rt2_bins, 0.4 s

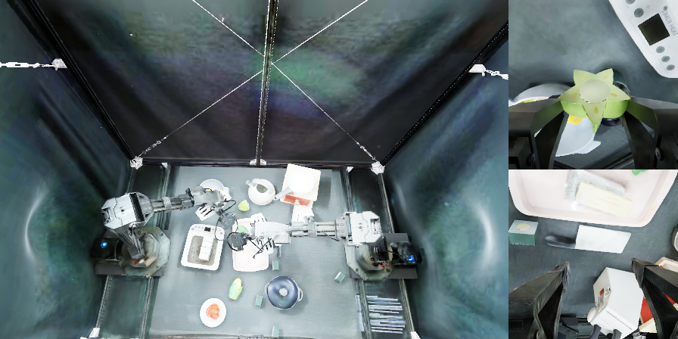R 48 -30 129, 14 -14 -98, 96 28 10, 61. L 176 203 79, 10 16 -98, -68 73 5, 37. Camera -227 52 1259, 45 -3 -89, 1 -100 3

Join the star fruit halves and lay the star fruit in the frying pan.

0 128 128 128 128 128 128 13 108 157 139 128 128 128 151
